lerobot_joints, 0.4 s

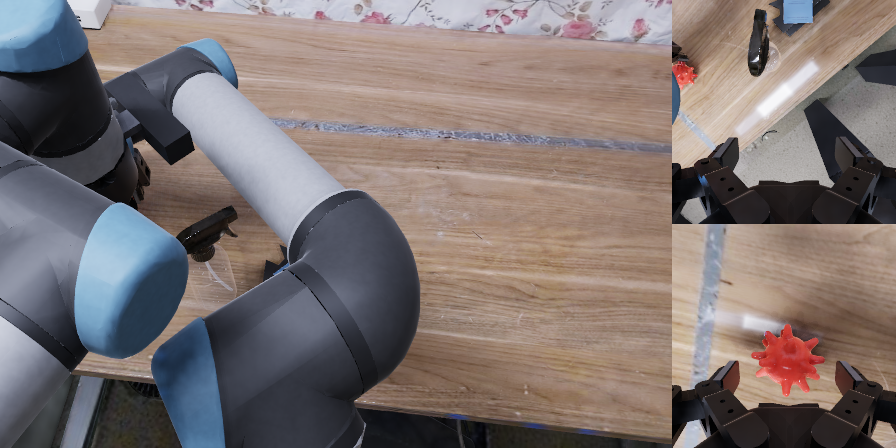R joints -139 -32 44 -102 -90 29, 546 406 57, -1 0 -100, 21 -98 0, 85. L joints -204 -116 116 -90 -89 17, 334 252 302, 2 2 -100, -66 -75 -2, 85. Camera 13 8 877, 54 5 -84, 10 -99 0
{"right_j1.pos": -138.9, "right_j2.pos": -31.5, "right_j3.pos": 43.7, "right_j4.pos": -101.6, "right_j5.pos": -89.7, "right_j6.pos": 29.0, "right_grip.pos": 100, "left_j1.pos": -203.9, "left_j2.pos": -116.5, "left_j3.pos": 116.0, "left_j4.pos": -90.0, "left_j5.pos": -88.9, "left_j6.pos": 17.1, "left_grip.pos": 100}

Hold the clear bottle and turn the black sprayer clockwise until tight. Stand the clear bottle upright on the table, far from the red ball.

{"right_j1.pos": -138.9, "right_j2.pos": -32.7, "right_j3.pos": 42.1, "right_j4.pos": -99.2, "right_j5.pos": -89.7, "right_j6.pos": 29.0, "right_grip.pos": 100, "left_j1.pos": -203.9, "left_j2.pos": -116.5, "left_j3.pos": 116.0, "left_j4.pos": -90.0, "left_j5.pos": -88.9, "left_j6.pos": 17.1, "left_grip.pos": 100}
